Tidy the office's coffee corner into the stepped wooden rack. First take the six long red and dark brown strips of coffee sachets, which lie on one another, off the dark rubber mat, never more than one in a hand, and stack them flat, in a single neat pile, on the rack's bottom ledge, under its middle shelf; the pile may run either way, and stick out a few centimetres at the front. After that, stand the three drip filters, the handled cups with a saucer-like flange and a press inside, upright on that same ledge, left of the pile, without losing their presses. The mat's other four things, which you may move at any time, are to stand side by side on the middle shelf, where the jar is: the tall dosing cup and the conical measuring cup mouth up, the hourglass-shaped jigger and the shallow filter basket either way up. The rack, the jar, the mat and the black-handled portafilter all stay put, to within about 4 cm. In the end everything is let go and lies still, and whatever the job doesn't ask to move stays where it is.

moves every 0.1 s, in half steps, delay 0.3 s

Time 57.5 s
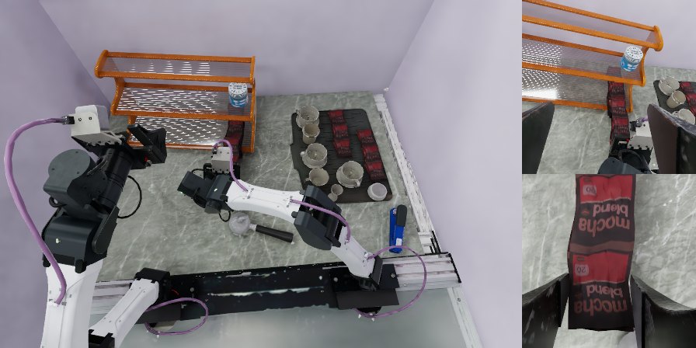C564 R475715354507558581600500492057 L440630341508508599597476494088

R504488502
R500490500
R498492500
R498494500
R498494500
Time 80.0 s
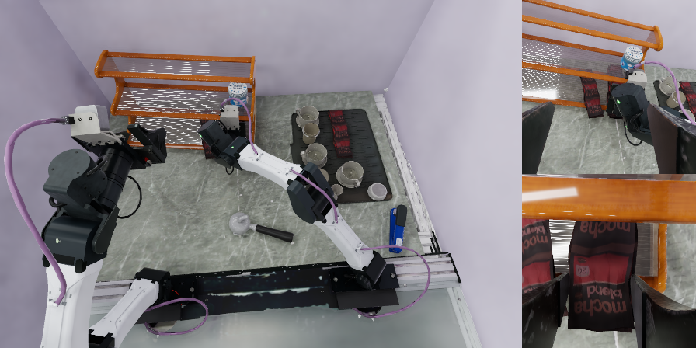C564 R477719397503552585600500497077 L440630341508508599597476494088

R499456490504500504500
R499446476504500504500
R498436464506500506500
R503424442506502506500
R501414418506502506500
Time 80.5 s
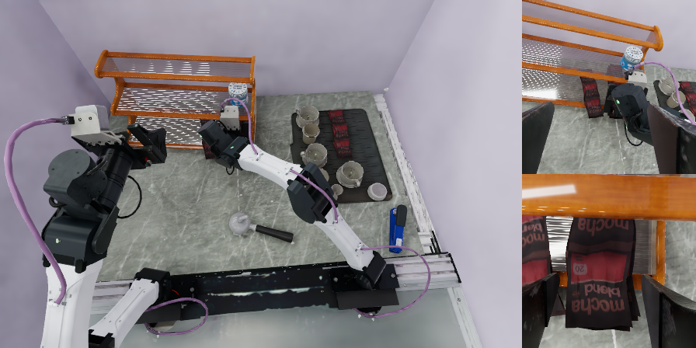C564 R478720396503553585600498497078 L440630341508508599597476494088

R513408409508502508500
R531410408508504506500
R570418426508506506500
R593422447510508507500 L500502502
R626430477510506507500 L502510506498500502492
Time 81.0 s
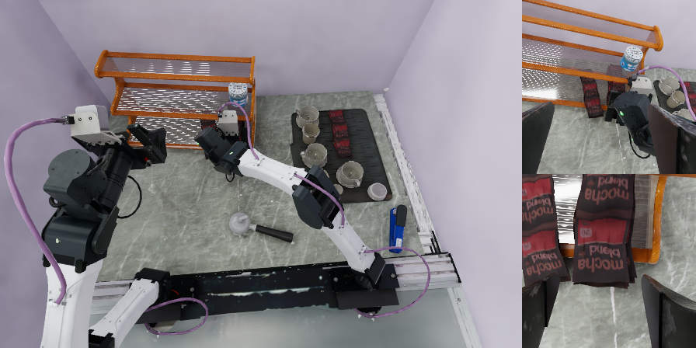C564 R478714383500555583600498501078 L440630341508508599597476494088

R640432504511506511500 L503520512496502502492
R658444533513504511500 L507542524490504505494
R664454546511500511500 L508564537486504507500
R658474545511494511500 L515594555479508511500
R648486543510488509500 L520616569475510515500
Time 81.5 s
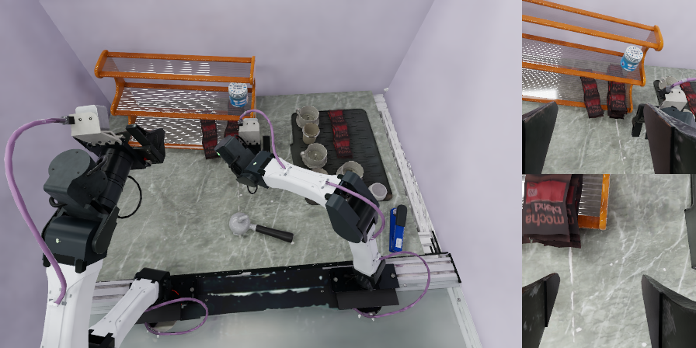C564 R506706376504556583600496497078 L440632342508510599597476494081

R642508544508484506500 L523636581471512518500
R637522548508482506500 L525644590469512520500
R635530552508482506500 L527646592469512520500
R635530554510482507500 L527644590471512520500
R629520560512480507500 L527644588475512519500
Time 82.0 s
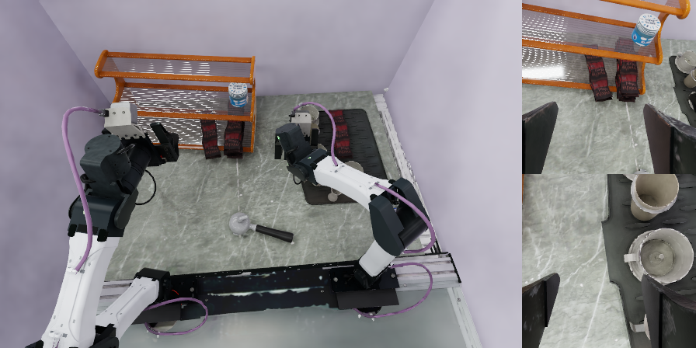C564 R538710382505558581600497496078 L443654354510529595598482495081

R624510567516480507500 L529636586479512519500
R608510568516480505500 L529636588481512517500
R594522564514480503500 L529634590483510515500
R567528550512480501500 L525622592489508513500
R549516547514480501500 L525608594493506512500
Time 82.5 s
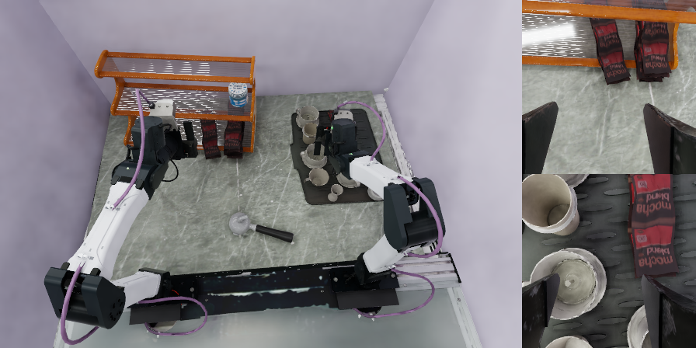C564 R572720393503559580600500496078 L447688373509555583600493493081

R526496542516484501500 L521576593502504508500
R512484539518486501500 L520548597508504506500
R500474534518490501500 L517512591514502503500
R496466532518492501500 L515496585516502503500
R496464530518494501500 L512486563514502501500
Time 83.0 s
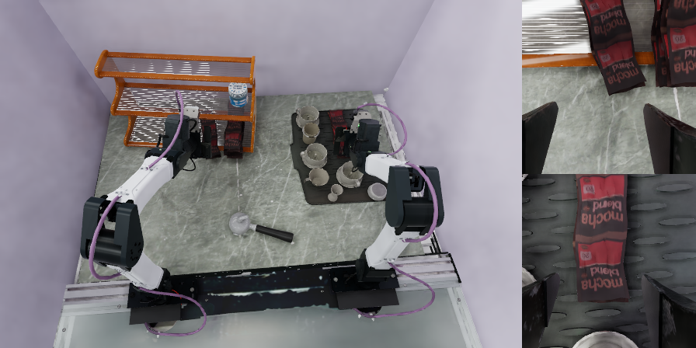C564 R582728396499561579600501501078 L450713386509565575600497491081

R498466528516496501500 L509482549512502501500
R498468526516496501500 L506482530510500503500
R501470524516496501500 L505480522508500502500
R501472522514498501500 L503482518506500502500
R501480516510498501500 L503484516506500502500
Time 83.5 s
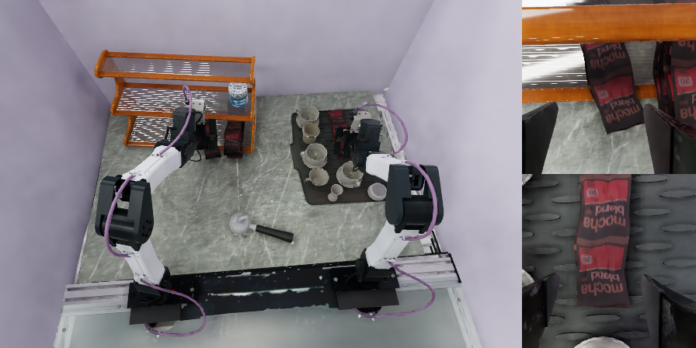C564 R582727398496559581600501504078 L452715396509562578600498490081

R500488508 L503488514
R500496502 L503490510
L503490510
R500504496 L504490508
R500504496 L502494504
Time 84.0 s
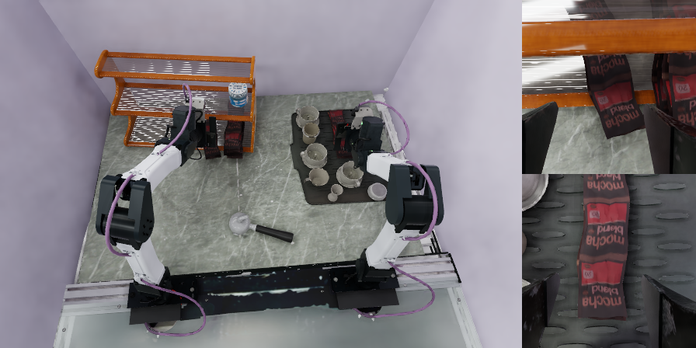C564 R582724401495554584600501505078 L452714397509561579600498490081

R500504496
R500504496
R500504496
R500504496
R500504496
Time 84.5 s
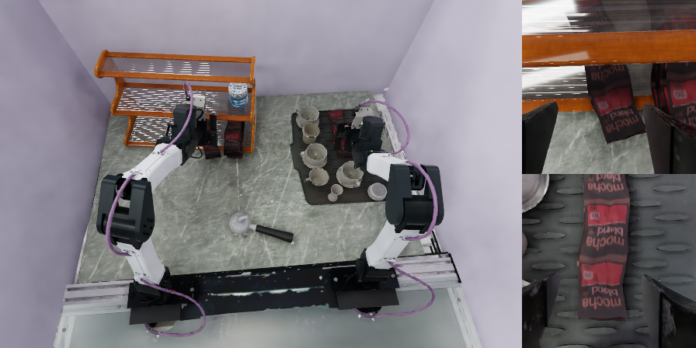C564 R582724401495554584600501505078 L452712398508560580600499490081

R500504496
R500504496
R500504496
R500504496 L500504498
R500504496
R500512496 L500510500
R498520496496502500500 L502516502498502500500
R498534496 L504526506
R498548496 L507536510
R496558496 L507544514
R496562496 L509548517498504500500
R496552498 L511548519
R496542502 L513548519
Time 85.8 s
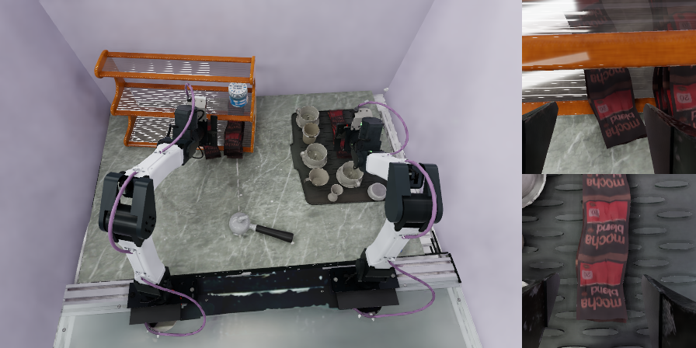C564 R582730400495556583600501505078 L453718400508561579600500490081

R496526504506500500500 L513544517
R496516504506500500500 L513540513
R496510502 L512534509
R496508502 L508530504
R496510498 L506528500
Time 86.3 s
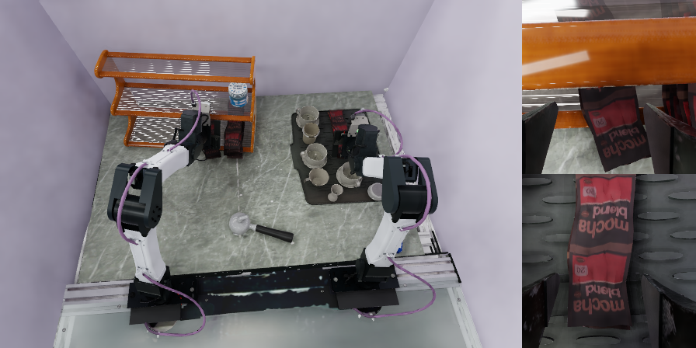C564 R582736400495556582600501505078 L454726402508561579599500490081

R496512496 L504526496500502498500
R496512496 L502520494
R496512496 L502516494
R496512496 L502514494
R496508498 L502514494
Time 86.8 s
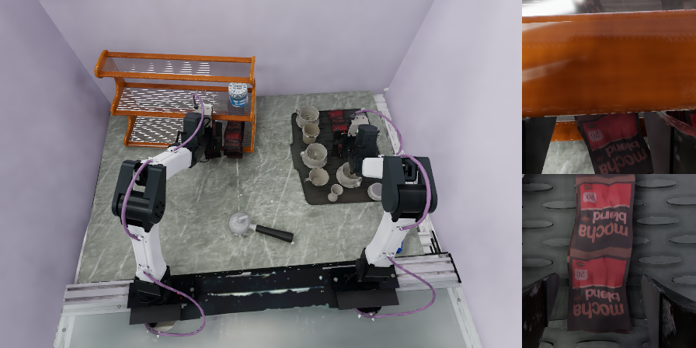C564 R582735400495555583600501505078 L454729404509559580599500490081

R496504498 L502514492
R498504498 L503516490
R500504496 L503514490
R502504496 L502512494
R502504496 L504504496
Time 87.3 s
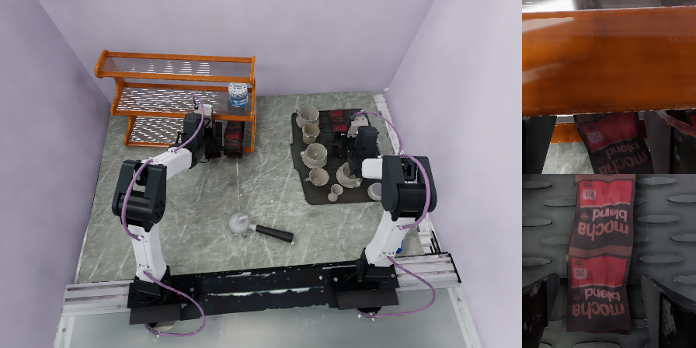C564 R582736400495554584600501505078 L454730404509559580599500490081

R500504496 L502502498
R500504498
R500504496
R500504498
R500504498
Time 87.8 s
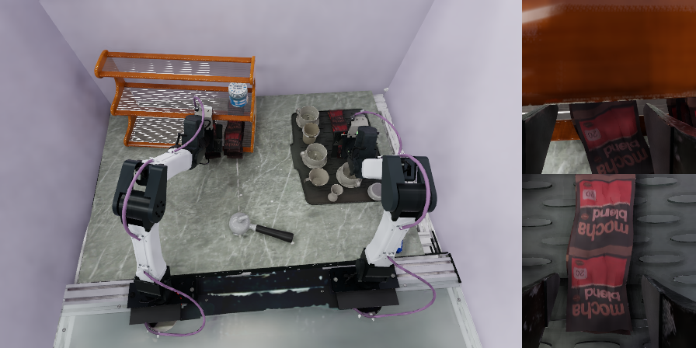C564 R582736400495554584600501505078 L455731403510560579599499489081

R500504498 L500498500500500500460
R502504498 L500500500500500500460
R500504498 L498500500500500500469
R500504498 L500500500500500500479
R500504498 L500484502504500500479
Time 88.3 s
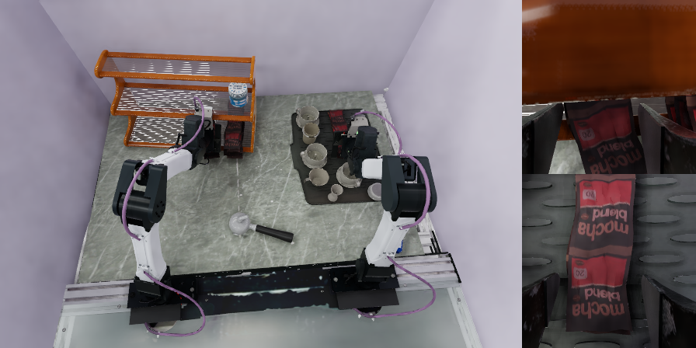C564 R582736400495554584600501505078 L455731403510560580599499488061

R502504498 L500470504506500500479
R500504498 L500462504506498500490
R500504498 L498452504508498498490
R500504498 L496442500506496498490
R502504498 L496432494506494500490
R502504498 L495414486506490500490
R500504498 L493396482508488498490
R500504498 L493380478510486499490
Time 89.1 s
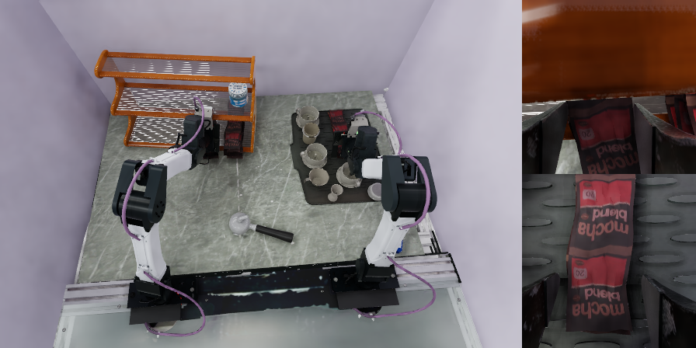C564 R582736400495554584600501505078 L455731402510561579599499488061

R500504498 L491374475512486497490
R502504498 L492386473510486499490
R500504498 L492402473508488498490
L491434477504488500490
R500504498 L493456484502490500490
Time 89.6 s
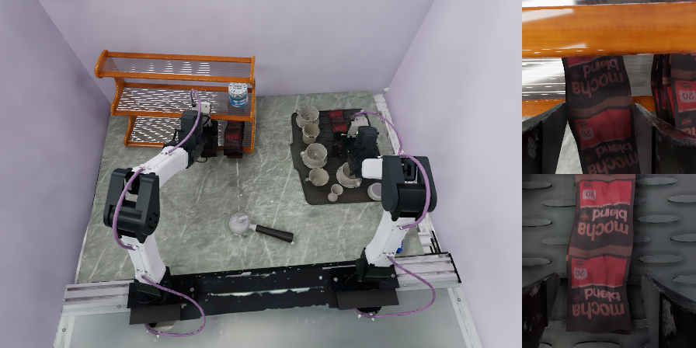C564 R582736400495554584600501505078 L455716397508561579600499491060

L492466492504490500490
L494464498506492500490
L494458504510492499490
L496456506510492499490
L496456508512492499490
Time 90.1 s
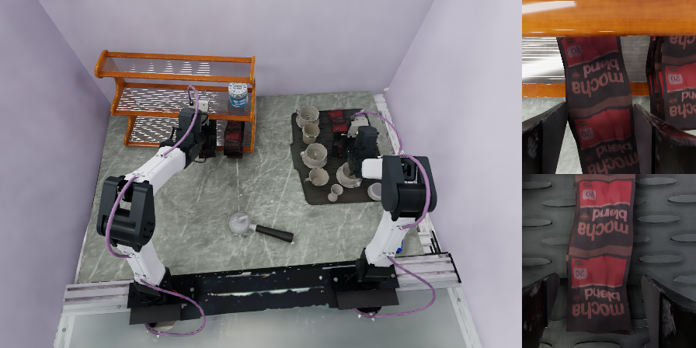C564 R582736400495554584600501505078 L454715394506564577600499493060

L496456508512492499490
L496456508512494499490
L498460508510496499490
L498474508506498498490
L500490506
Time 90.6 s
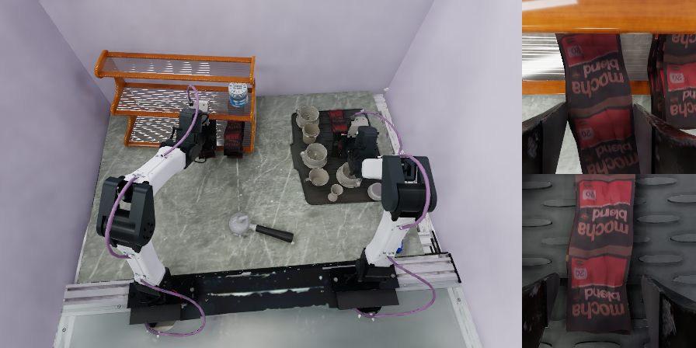C564 R582736400495554584600501505078 L454713393504563578600500495060

L502500506
L502500506
L502500506
L502500506
L502500506
L502504504
L500508500
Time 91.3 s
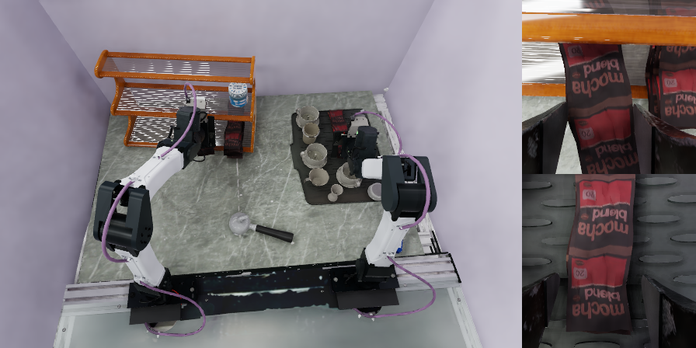C564 R582736400495554584600501505078 L454709394504560580600499496060

L500512498
L500512498
L500512498
L500510498
L500508498
L500504498
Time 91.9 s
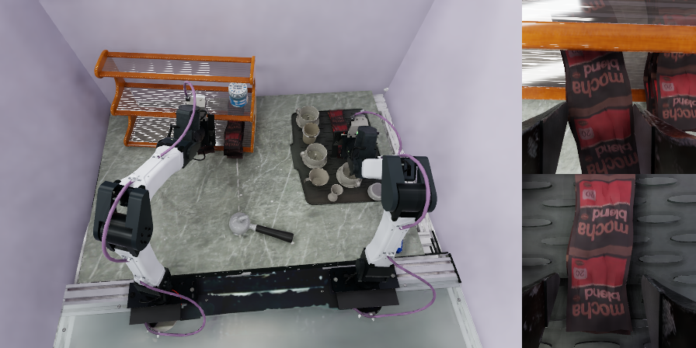C564 R582736400495554584600501505078 L454709394504559580600499496060

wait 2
L506504500
L512506501500504502490
L530506504500508502490
L546504507500512500490
L570500510502516500490
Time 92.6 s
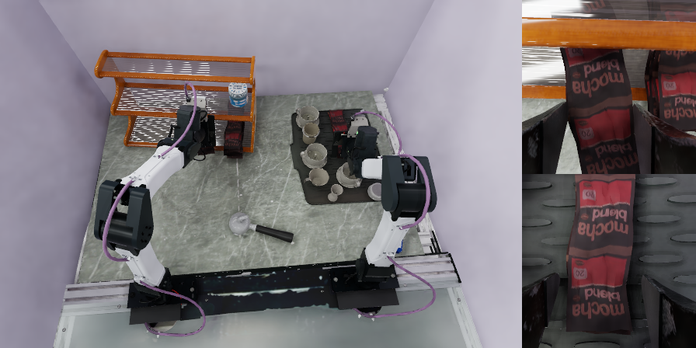C564 R582736400495554584600501505078 L454710394504561580600499496060

L583494515504520500490
L589494519504522500490
L589496523504524500490
L577500525504522500490
L565504522502520500490
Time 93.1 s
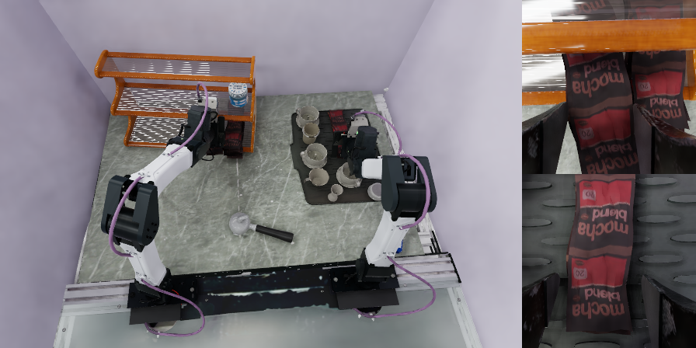C564 R582736400495554584600501505078 L465712396510561579599499488060

L547508519502516500490
L535506520504512500490
L521506515504508500490
L515504513504506500490
L514498509504506498490
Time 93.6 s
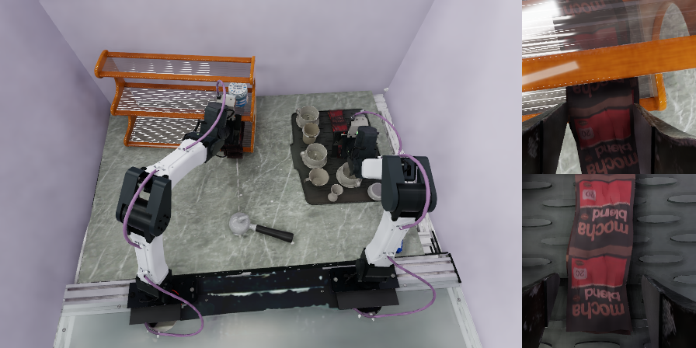C564 R582736400495554584600501505078 L476714400517561578598499479060

L514498507504506498490
L512496505504506500490
L512496503504506500490
L512496503504506500490
L512496503504506500490
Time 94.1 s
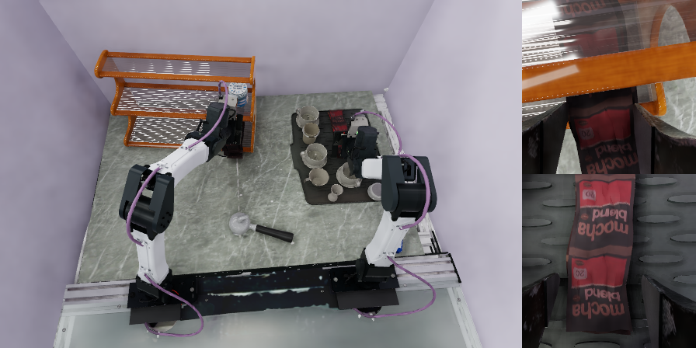C564 R582736400495554584600501505078 L476715401517560578598499479060

L512496503504506498490
L510496503
L506496502
hold
hold
L498504498
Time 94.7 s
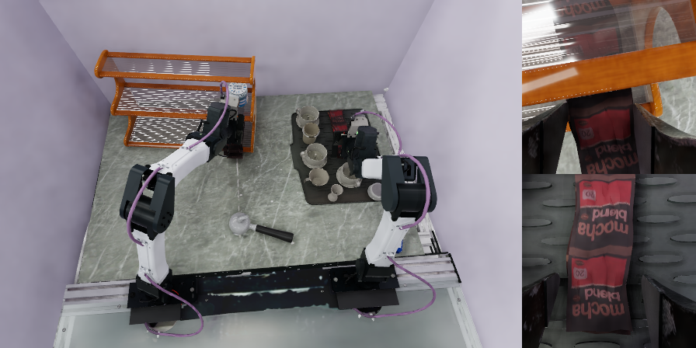C564 R582736400495554584600501505078 L478714402520558579597499476060

L498504498
L498504498
L498504496
L498504498
L498504498
L498504496
R498502498500500500461 L498506498498498502517
R498502500500500500461 L498506498498498502517
R494502498500498502471 L498504498498498502516
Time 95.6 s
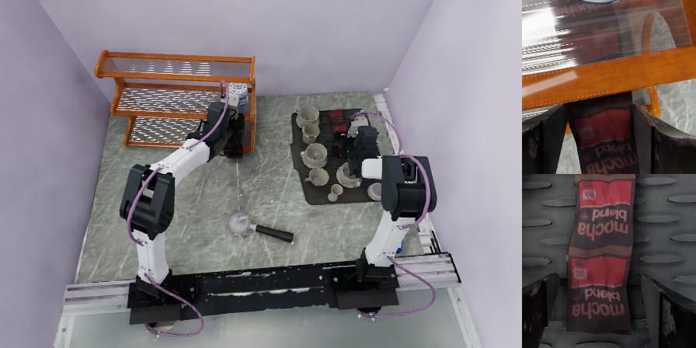C564 R582736400495554584600501505078 L478714402520558579597499476060

R492500498500496504483 L496506496
R492480500502496502483 L496486496500498500500
R492460502506496502483 L496468494504498498500
R492444502506496502490 L497460488
R492428502506496502490 L495454482
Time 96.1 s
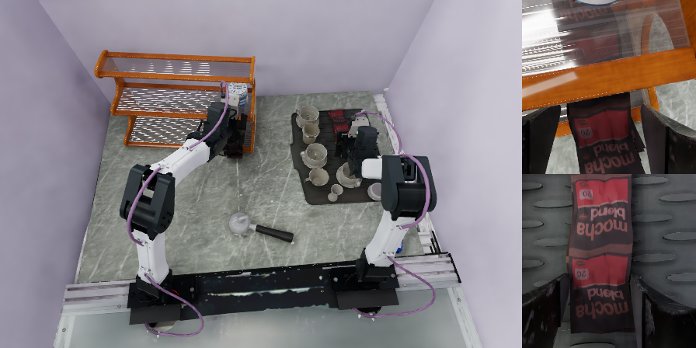C564 R583736400498554584600499503057 L478714402520558579597499476076

R492406502506496502490 L494444464
R492382506510496501490 L491442445
R480358507516496501490 L480438425
R468336506522496499490 L471434414500500500500
R442320501528498500490 L447432407504500498512
R424306500536498498490 L427430404506502498512
